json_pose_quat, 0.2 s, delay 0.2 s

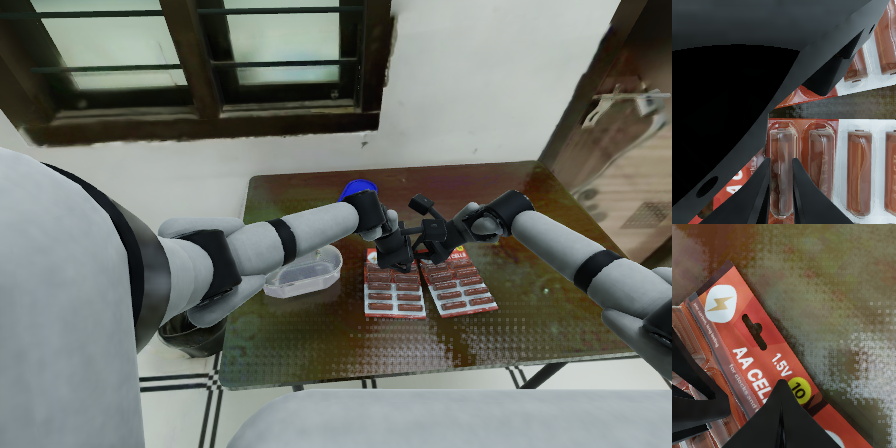R 549 -111 15, 15 61 -78, 77 -56 -30, 0. L 508 -88 21, -2 -45 -90, -100 2 1, 13. Base. Camera 64 61 613, 70 0 -72, 0 -100 0
{"right": {"position": [0.549, -0.111, 0.015], "rotation": [0.265, -0.860, -0.386, -0.204], "gripper": 0.000}, "left": {"position": [0.508, -0.088, 0.021], "rotation": [0.166, 0.681, -0.696, 0.158], "gripper": 0.013}, "base": [0.000, 0.000, 0.000]}

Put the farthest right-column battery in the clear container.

{"right": {"position": [0.547, -0.112, 0.013], "rotation": [0.265, -0.861, -0.385, -0.199]}, "left": {"position": [0.511, -0.074, 0.059], "rotation": [0.168, 0.679, -0.695, 0.168], "gripper": 0.000}}
